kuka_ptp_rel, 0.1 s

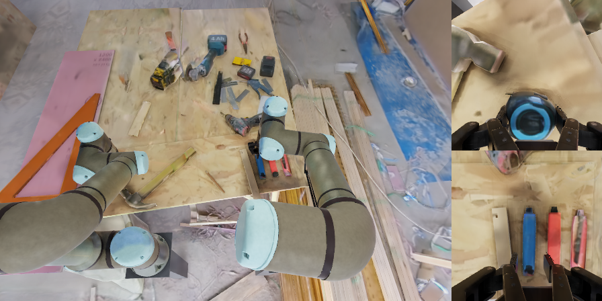R joints 80 -101 133 -122 -90 -195, 363 -196 99, -1 0 -100, 10 -100 0, 40. L joints 92 -95 140 -135 -91 23, 331 405 39, 0 0 -100, 36 93 0, 67. Camera -139 -20 1036, 49 -2 -87, -4 -100 0

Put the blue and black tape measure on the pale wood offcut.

R: GRIP(40.9)
L: GRIP(26.8)
